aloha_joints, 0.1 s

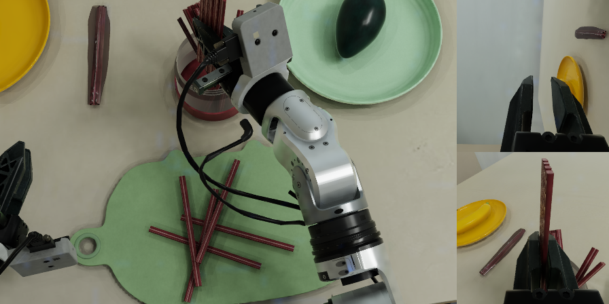R joints -38 -5 8 21 20 23 16, 440 18 123, 80 59 -12, 57 -80 -19, 3. L joints -35 87 -86 -27 7 23 50, 300 199 111, 96 -28 -1, -1 1 -100, 18. Camera 26 -20 833, 36 2 -93, 0 -100 -2
[-0.603, 1.516, -1.493, -0.467, 0.130, 0.408, 0.871, 0.22, -0.662, -0.080, 0.131, 0.373, 0.342, 0.407, 0.273, 0.03]

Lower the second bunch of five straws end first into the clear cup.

[-0.603, 1.516, -1.493, -0.467, 0.130, 0.408, 0.871, 0.24, -0.618, -0.061, 0.154, 0.472, 0.307, 0.269, 0.299, 0.00]
